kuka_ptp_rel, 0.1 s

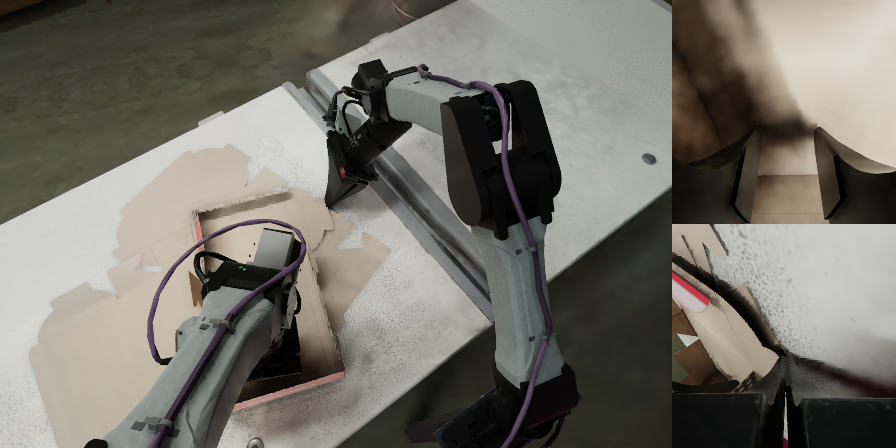R joints -12 138 102 -50 -41 6, 442 -206 14, 19 64 -75, -22 -71 -66, 0. L joints -42 113 74 -55 -10 -111, 252 -4 20, 6 17 -98, 93 -37 -1, 43. Camera 99 -1 685, 39 -25 -89, -54 -84 0

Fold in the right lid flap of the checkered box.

R: PTP_REL {A1 0.10, A2 -0.34, A3 0.28, A4 -0.57, A5 0.00, A6 0.13}
